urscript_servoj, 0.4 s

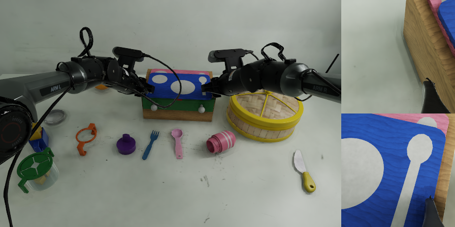R joints 17 122 -92 -9 18 12, 556 -130 127, 71 18 -68, 23 -97 -1, 29. L joints -17 126 -102 -5 23 7, 572 108 115, 67 -25 -70, -35 -94 0, 30. Camera 12 19 520, 74 -1 -67, -1 -100 1
servoj([0.3050, 2.1330, -1.6138, -0.1517, 0.3218, 0.2008]) # right
rq_move(181) # right
servoj([-0.2991, 2.1990, -1.7715, -0.0916, 0.4097, 0.1213]) # left
rq_move(179) # left

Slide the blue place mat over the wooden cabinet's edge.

servoj([0.2841, 2.1542, -1.6375, -0.1598, 0.3411, 0.2035]) # right
rq_move(179) # right
servoj([-0.2821, 2.2061, -1.7863, -0.0699, 0.4000, 0.0912]) # left
rq_move(177) # left
